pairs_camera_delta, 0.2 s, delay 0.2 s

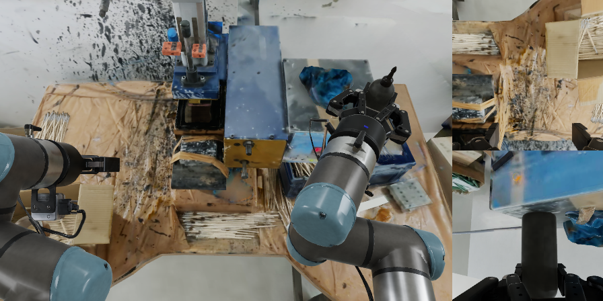R 282 -103 579, 52 -63 57, -85 -44 29, 44. L -277 30 650, 3 6 100, -100 0 3, 88. Camera 975, -1 -51 -86

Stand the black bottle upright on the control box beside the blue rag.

R: position x=+1 y=-1 z=+2 rotation rx=+0.2 ry=-0.2 rz=+0.1 grip=-39
